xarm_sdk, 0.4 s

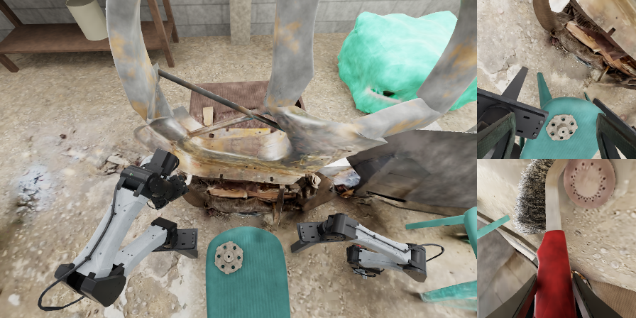R -43 -621 171, 34 -61 -72, 24 79 -56, 31. L 123 260 680, 21 -8 -97, 44 -88 17, 74. Camera -160 48 1379, 52 -3 -86, -5 -100 0
right.set_servo_cartesian([-43.1, -620.5, 170.7, -141.8, 24.5, -178.9])
right.set_gripper_position(270)
left.set_servo_cartesian([122.8, 260.0, 680.2, 170.1, -8.4, 28.2])
left.set_gripper_position(639)

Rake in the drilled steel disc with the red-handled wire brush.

right.set_servo_cartesian([-34.1, -604.6, 174.5, -142.9, 25.7, -179.3])
right.set_gripper_position(0)
left.set_servo_cartesian([123.1, 259.9, 680.2, 170.1, -8.5, 28.1])
